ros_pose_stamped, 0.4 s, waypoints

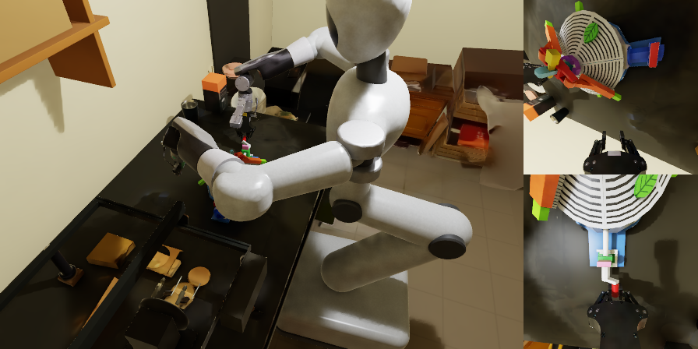R 454 -214 63, -2 20 -98, 100 5 -1, 15. L 573 114 162, 33 -41 -85, 9 91 -41, 32. Camera 44 879 976, 21 -69 -69, -96 -29 0
right_pose: {position: {x: 0.4543, y: -0.2141, z: 0.0629}, orientation: {x: -0.685, y: -0.722, z: -0.068, w: 0.076}}
right_gripper: {position: 0.0149}
left_pose: {position: {x: 0.5729, y: 0.1143, z: 0.1618}, orientation: {x: 0.008, y: 0.961, z: -0.214, w: 0.176}}
left_gripper: {position: 0.0325}

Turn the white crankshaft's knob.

right_pose: {position: {x: 0.4273, y: -0.2150, z: 0.0750}, orientation: {x: -0.685, y: -0.721, z: -0.070, w: 0.076}}
right_gripper: {position: 0.0125}
left_pose: {position: {x: 0.5729, y: 0.1145, z: 0.1620}, orientation: {x: 0.008, y: 0.961, z: -0.214, w: 0.175}}
left_gripper: {position: 0.0322}
